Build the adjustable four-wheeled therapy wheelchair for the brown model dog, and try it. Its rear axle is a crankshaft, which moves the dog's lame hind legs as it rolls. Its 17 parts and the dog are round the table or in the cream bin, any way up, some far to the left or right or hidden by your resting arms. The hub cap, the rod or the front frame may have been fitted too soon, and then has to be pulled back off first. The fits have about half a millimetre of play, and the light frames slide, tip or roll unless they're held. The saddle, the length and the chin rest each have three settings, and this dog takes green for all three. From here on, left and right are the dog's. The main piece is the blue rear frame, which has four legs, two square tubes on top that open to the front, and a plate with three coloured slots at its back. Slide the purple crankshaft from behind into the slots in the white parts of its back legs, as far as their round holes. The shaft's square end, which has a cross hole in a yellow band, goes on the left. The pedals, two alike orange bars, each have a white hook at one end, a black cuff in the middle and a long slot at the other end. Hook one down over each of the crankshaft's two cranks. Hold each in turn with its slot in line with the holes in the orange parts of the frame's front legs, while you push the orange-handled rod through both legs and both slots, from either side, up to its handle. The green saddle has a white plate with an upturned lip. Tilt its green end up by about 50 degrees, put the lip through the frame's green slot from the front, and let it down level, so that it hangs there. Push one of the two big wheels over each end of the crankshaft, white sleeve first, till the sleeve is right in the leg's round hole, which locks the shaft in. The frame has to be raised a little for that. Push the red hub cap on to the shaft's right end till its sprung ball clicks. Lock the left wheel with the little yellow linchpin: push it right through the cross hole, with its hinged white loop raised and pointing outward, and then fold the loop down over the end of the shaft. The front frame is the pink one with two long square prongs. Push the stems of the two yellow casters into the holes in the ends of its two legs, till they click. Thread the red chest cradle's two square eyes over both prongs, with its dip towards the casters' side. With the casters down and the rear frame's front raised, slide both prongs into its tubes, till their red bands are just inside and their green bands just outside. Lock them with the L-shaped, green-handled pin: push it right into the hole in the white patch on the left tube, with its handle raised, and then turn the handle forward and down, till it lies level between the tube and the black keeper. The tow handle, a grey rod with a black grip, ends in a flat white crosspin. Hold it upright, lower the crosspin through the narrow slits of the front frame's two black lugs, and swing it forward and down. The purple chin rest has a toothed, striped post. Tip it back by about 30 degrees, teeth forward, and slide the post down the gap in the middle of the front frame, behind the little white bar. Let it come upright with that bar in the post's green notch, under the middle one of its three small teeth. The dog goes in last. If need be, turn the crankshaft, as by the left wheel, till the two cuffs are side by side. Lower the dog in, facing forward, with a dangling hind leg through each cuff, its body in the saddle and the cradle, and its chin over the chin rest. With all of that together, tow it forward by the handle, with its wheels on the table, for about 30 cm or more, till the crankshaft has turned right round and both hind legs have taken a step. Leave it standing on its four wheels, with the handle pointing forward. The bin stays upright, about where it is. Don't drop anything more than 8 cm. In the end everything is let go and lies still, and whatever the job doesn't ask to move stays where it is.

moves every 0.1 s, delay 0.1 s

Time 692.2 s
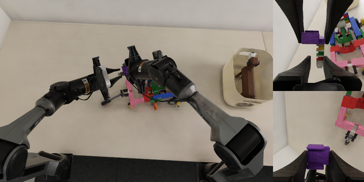C568 R488665338452577542521556420037 L481669337574543551527551418022

L492502491
L492502491
L493502491
L495504493
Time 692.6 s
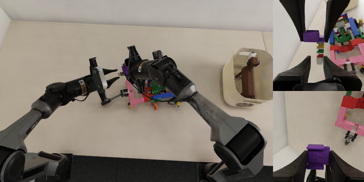C568 R488665338452577542521556420037 L479668336575543551527551418022

L497506494
L498506495
L498506496
L498505496
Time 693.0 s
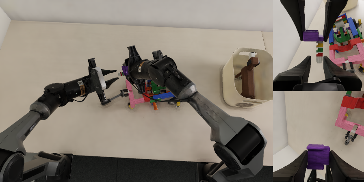C568 R488665338452577542521556420037 L478668335575543551527551418022

L499506496
L499505497
L500503498
hold
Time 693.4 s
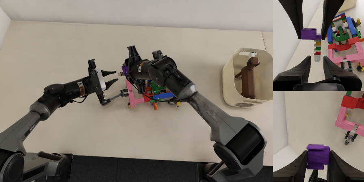C568 R488665338452577542521556420037 L478669334575544550526550417022

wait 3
L498507499495498498500
L495514497490496496500
L489528493480491492500
L486539490471487489500
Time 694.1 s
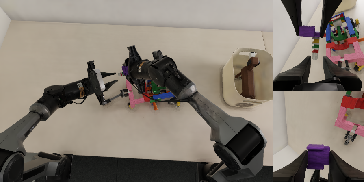C568 R488665338452577542521556420037 L477672333574546549531542415022

R502502500501496499490 L483546486465484486500
R504504499501493497490 L483546484463482484500
R508509498503485494490 L484542482463481483500
R512511498505481492490 L485539481463481483500
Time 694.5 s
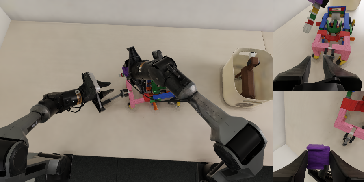C568 R489667337452579539530557423037 L471687326573553543550501414022

R514513497506476491490 L488532481467482484500
R514513496507474492490 L490527482471484486500
R514510495508473493490 L493519487479487489500
R513509495509472494490 L495513491484490492500
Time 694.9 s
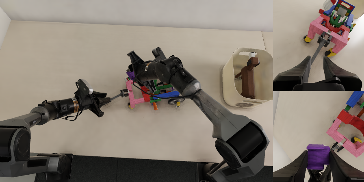C568 R495673335451582530556556439037 L468696319574556538562466430022

R512506495510472496490 L497507496491494495500
R512504495510472497490 L499504498495497497500
R511503495511473498490 L500503500
R510502495512473499490 L500503500
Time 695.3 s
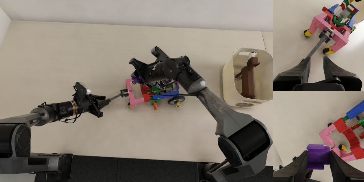C568 R500677332447582521575557466037 L467697318574556538564459435022

R509501496513473500490 L500503500
R509499497514473501490 L500502500
R508499497515474502490
R507500497515475503490
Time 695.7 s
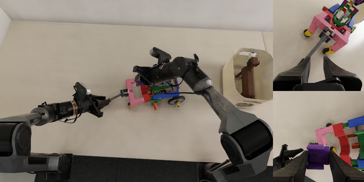C568 R504679331442580515581559498037 L467698318574556537564458436022

R499504497511483503490
R493507498506491503490
R491506499503497503490
R492506502
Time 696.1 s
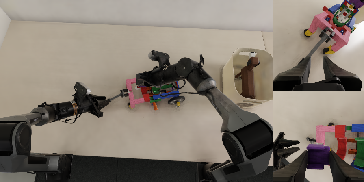C568 R504682329438578512579560516037 L467698318574556537564457436022

R494504503
R495501504
R497500504
R497499504
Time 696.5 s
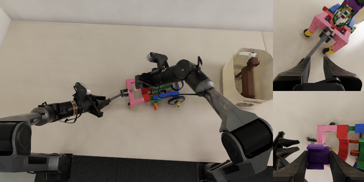C568 R503683328438577512578560517037 L467698318574556537564457436022

R497499505
R498499504
R498499504
R499499502
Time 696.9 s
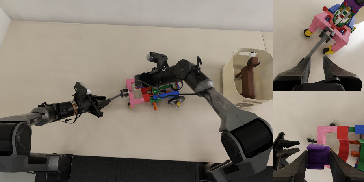C568 R503683329437577513578561516037 L467698318574556537564457436022

hold
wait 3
R500500499498500500490
R499501499
R499500498496500501490
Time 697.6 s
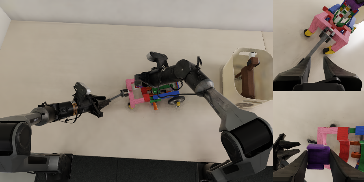C568 R502683330437577513578561516037 L467698318574556537564457436022

R499499498495500501490
R498499498496500501490
R498500498497499501490
R498500498
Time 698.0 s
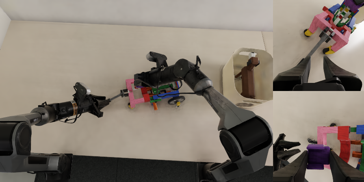C568 R502684329437577512578562514037 L467698318574556537564457436022

R498500498
R498499499
R499499499
hold
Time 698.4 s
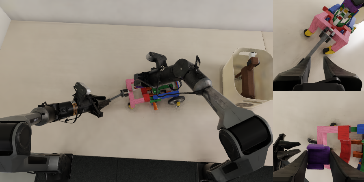C568 R502684329437577511577562513037 L467698318574556537564457436022

R499498499
R499498499
R499498499
hold
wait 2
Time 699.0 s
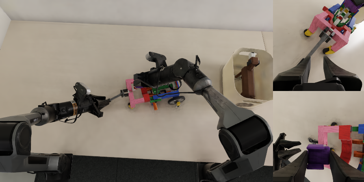C568 R501684329436576510577562514037 L467698318574556537564457436022

hold
R500501500
R500501499
R500502499
R500502499
R500503499
R500504498
R500504498
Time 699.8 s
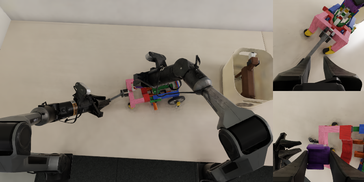C568 R501683329436576510577563514037 L467698318574556537564457436022

R500504498
R501504498
R501504498
R501504498
R501503499
hold
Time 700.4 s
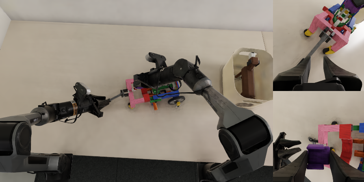C568 R501684328436576509577563513037 L467698318574556537564457436022

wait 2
R499500501
R499500501501501499490
hold
R499501501
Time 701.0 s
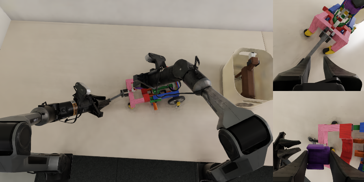C568 R501684328436576510577562513037 L467698318574556537564457436022

hold
hold
hold
hold
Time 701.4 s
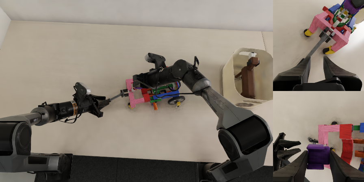C568 R501685328437577510577562513037 L467698318574556537564457436022

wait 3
R499500500501499500490
R499501500
hold
R499502500
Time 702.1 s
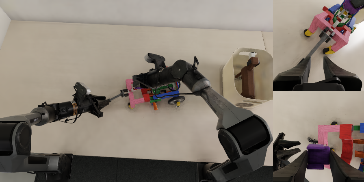C568 R501685329437577511577562514037 L467698318574556537564457436022

R499502499
R498503499
R498504499
R497504499
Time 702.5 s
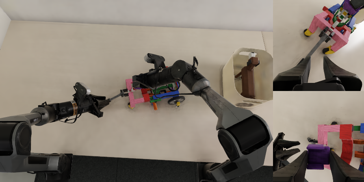C568 R500685328437577511578561515037 L467698318574556537564457436022

R497503499
R497502499
hold
hold
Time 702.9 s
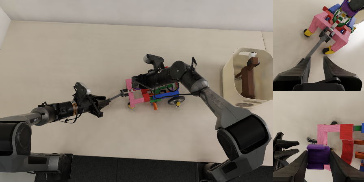C568 R500686328437577511578561515037 L467698318574556537564457436022

hold
hold
R499501500
R498502500
R498503500
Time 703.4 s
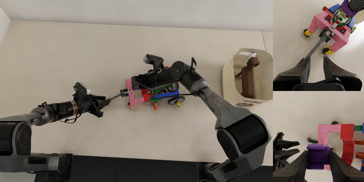C568 R499687328437577510577562514037 L467698318574556537564457436022

R498503499
R498503500
R498503500
R497505499
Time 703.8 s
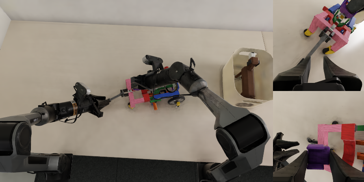C568 R499688328437577510577562514037 L467698318574556537564457436022

R496505499
R496506499
R496506499
R496506500
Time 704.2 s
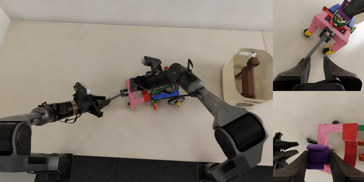C568 R498689328437577510577562514037 L467698318574556537564457436022

R496506500
R496506499
R496506499
R496506499
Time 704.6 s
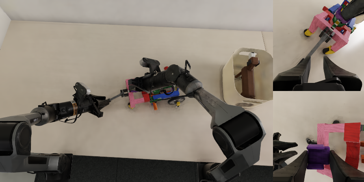C568 R496691328437577510577562514037 L467698318574556537564457436022

R495506499
R496505500
R497505500
R499503500
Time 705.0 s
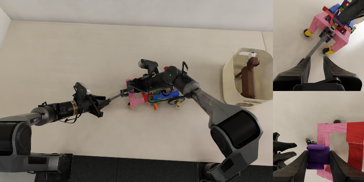C568 R495693327437577510578562514037 L467698318574556537564457436022

hold
hold
hold
R499499500500501498490
R498497500500501497490
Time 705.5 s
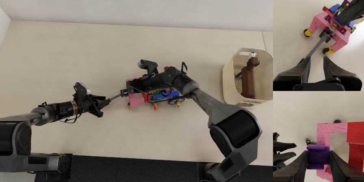C568 R495694327437577511578561514037 L467698318574556537564457436022

R497497500501501494490
R496496500502500492490
R496496500502500490490
R496496500502500490490
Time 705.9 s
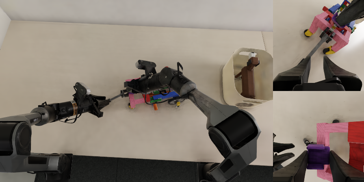C568 R494694327444582512582555515037 L467698318574556537564457436022

R496496500502500490490
R497497500502500490490
R497497499502500489490
R497497499502500488490
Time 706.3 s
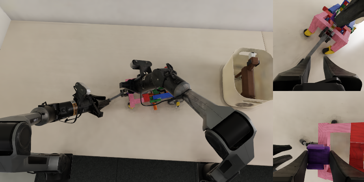C568 R493694327453587514588545516037 L467698318574556537564457436022

R496497498502500487490
R496498498502500487490
R498498499501500491490
R500498499500501495490
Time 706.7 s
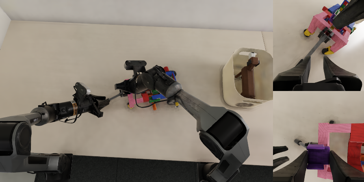C568 R492694327464592516593533518037 L467698318574556537564457436022

R501498500
R501497500
R501497500
R501497500
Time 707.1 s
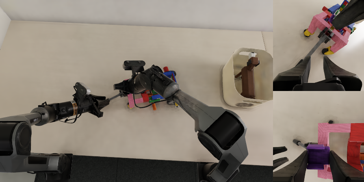C568 R492694327465592516593532517037 L467698318574556537564457436022

R501498500
hold
hold
hold
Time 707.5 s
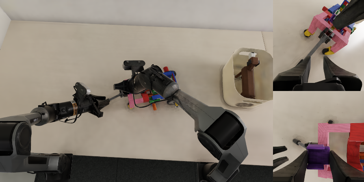C568 R492694327466593516593531516037 L467698318574556537564457436022

hold
R500498500
R500497500501499500490
R500497500
R500496500502499500490
R500496500502499499490
R499496500502499497490
R498496500502500496490
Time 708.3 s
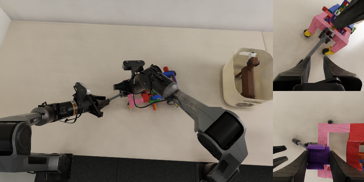C568 R492693327468593516594529518037 L467698318574556537564457436022

R498497500502500495490
R499500500501500497490
hold
hold
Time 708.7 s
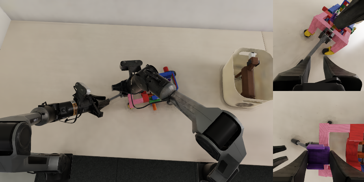C568 R492693327471594518595526519037 L467698318574556537564457436022

hold
R498500501501501497490
R497500500502501493490
R496500500503501491490
R496500499503501490490
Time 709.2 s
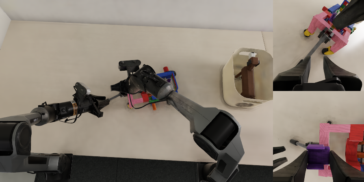C568 R491693327477595519596519519037 L467698318574556537564457436022

R496501499502501490490
R497501499502500491490
R497501499502500492490
R497502499502500492490
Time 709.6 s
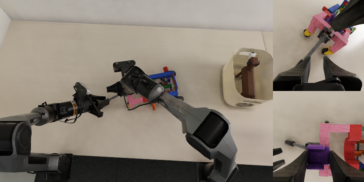C568 R491693327487597522598508519037 L467698318574556537564457436022

R497502499501500495490
R498501499
hold
hold
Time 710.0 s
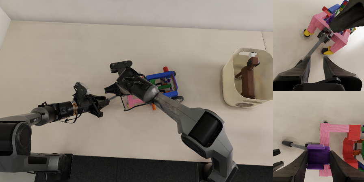C568 R490693327492597523598504519037 L467698318574556537564457436022

R499501499
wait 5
R499501500
R499502500499501500490
R499502500
R500502501
R500502500
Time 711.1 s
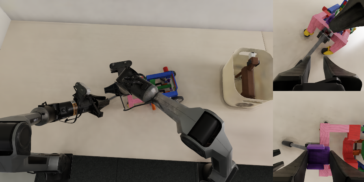C568 R490693327492597522598504519037 L467698318574556537564457436022

hold
hold
hold
R500500500499501501514
R500500500499501501508
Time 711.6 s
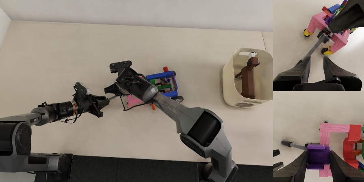C568 R490694327492597522598504519038 L467698318574556537564457436022

R500500501499501500506
hold
R502499501
R502499500
